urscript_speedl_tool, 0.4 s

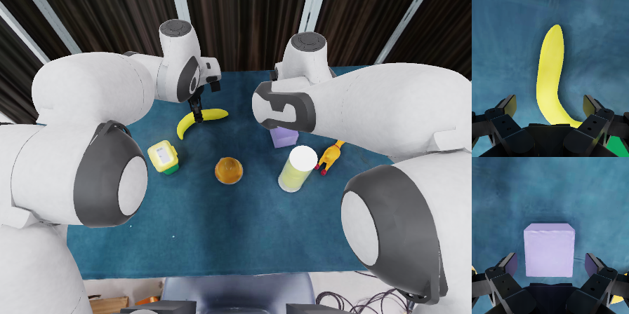R 139 780 450, 1 100 0, 98 -1 21, 85. L -141 803 518, 0 100 0, 24 0 -97, 85. Camera 871, -2 92 40, 100 2 0

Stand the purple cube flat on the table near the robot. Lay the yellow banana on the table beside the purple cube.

speedl(in_tool([-0.001, 0.000, 0.001, 0.00, 0.00, 0.00]), a=5) # right
rq_move(0) # right
speedl(in_tool([0.001, -0.001, 0.001, 0.00, 0.00, 0.00]), a=5) # left
rq_move(0) # left
